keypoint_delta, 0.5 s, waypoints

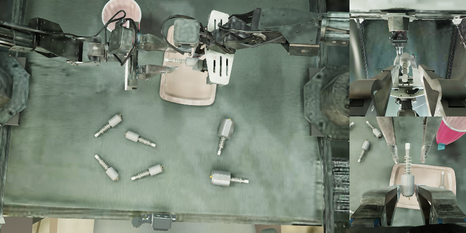R 50 757 268, -46 89 2, 4 0 100, 21. L -1 753 274, 99 14 -3, 3 1 100, 34. Camera 930, 0 98 19, 100 0 0

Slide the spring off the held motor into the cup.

R500500500501500512500500488 L509500496500500493500500502
